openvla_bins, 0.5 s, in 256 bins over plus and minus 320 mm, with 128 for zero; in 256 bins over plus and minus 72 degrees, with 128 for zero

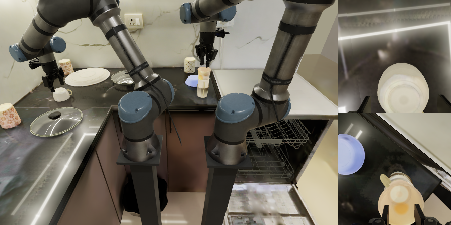R 191 -258 1040, 2 82 57, 60 45 -67, 38. L -643 -139 1132, 1 82 57, 14 -57 81, 87. Camera 579, -3 -82 -57

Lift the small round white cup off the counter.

128 128 128 128 128 128 111 128 131 130 128 128 128 255
